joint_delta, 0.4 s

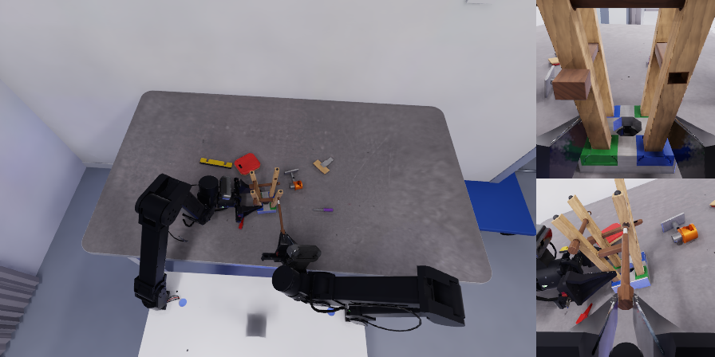R joints 82 65 23 5 60 57, 184 -73 129, 91 28 -32, 14 -91 -39, 12. L joints -19 126 46 63 60 15, 346 17 44, 15 -98 -14, -99 -15 1, 61. Camera -108 -41 973, 50 3 -86, 5 -100 0

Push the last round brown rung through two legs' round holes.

R480504491544486471488 L500500500500500500459
